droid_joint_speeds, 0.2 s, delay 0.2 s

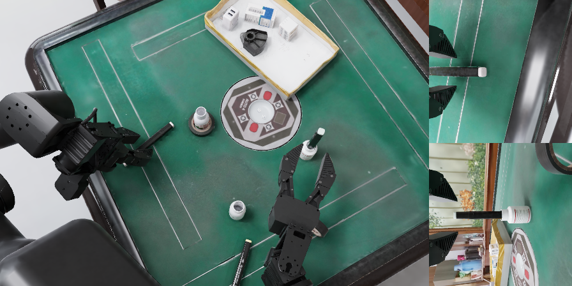R joints -15 -50 45 -134 124 -21 48, 479 -58 156, 91 33 -26, -34 94 0, 46. L joints 19 49 5 -142 -67 -60 -78, 282 253 29, 47 -4 -88, 10 100 1, 41. Camera 166 -80 968, 24 21 -95, 67 -74 0

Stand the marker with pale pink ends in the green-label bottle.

[0.00, 0.00, 0.00, 0.00, 0.00, 0.00, 0.00, 0.57, 0.02, -0.02, 0.00, 0.01, -0.07, -0.02, 0.05, 0.62]
